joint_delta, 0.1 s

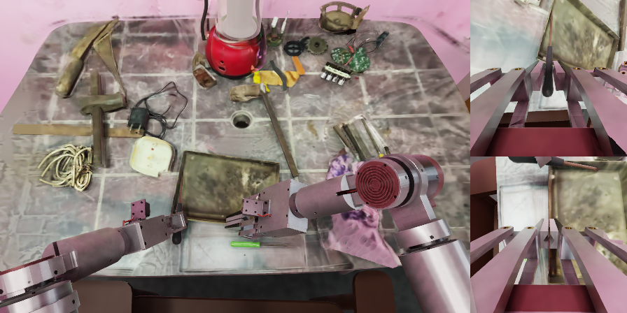R joints 162 -86 -97 -24 42 82 -68, 517 -48 22, 6 52 -85, 99 -13 0, 2. L joints 25 92 -27 -66 -39 78 -88, 514 68 47, 37 -25 -89, 17 -93 33, 16. Camera 355 -44 705, 42 -1 -91, -1 -100 1

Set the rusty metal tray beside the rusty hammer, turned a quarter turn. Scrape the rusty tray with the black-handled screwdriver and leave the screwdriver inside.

R500500500500500500500498 L480514500568480466535484
